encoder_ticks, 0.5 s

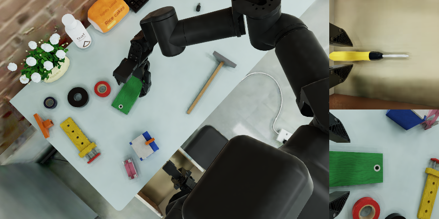R joints -64 -37 89 -79 -22 15 53, 462 -59 43, -11 49 -86, 98 21 0, 88. L joints -9 14 -96 -58 87 -11 44, 82 54 -275, 22 0 -98, 1 -100 0, 35. Camera 199 22 998, 11 -12 -99, -73 -69 0
1318,1624,3062,1152,1803,2216,2652,88,1950,2212,956,1391,3040,1928,2554,35

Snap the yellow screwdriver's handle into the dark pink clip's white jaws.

1318,1624,3062,1152,1803,2216,2652,88,1953,2182,960,1453,3046,1930,2515,0
